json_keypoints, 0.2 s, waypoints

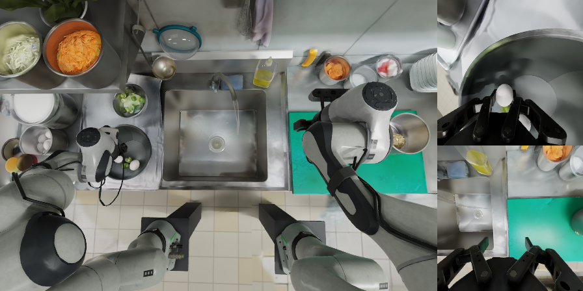R 456 -302 240, 0 1 -100, 0 -100 -1, 88. L 358 528 47, -12 23 -97, 63 -73 -25, 42. Camera 299 0 1018, 12 5 -99, 1 -100 -5
{"right": {"points": [455.9, -302.9, 360.5, 456.1, -248.3, 240.8, 456.0, -356.1, 240.2]}, "left": {"points": [371.5, 500.1, 163.3, 377.1, 505.7, 39.7, 338.1, 550.8, 55.3]}}

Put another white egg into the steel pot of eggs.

{"right": {"points": [455.6, -303.5, 360.1, 456.0, -248.6, 240.6, 455.7, -356.3, 239.6]}, "left": {"points": [369.4, 493.8, 175.1, 367.3, 506.0, 54.0, 341.7, 535.6, 64.2]}}
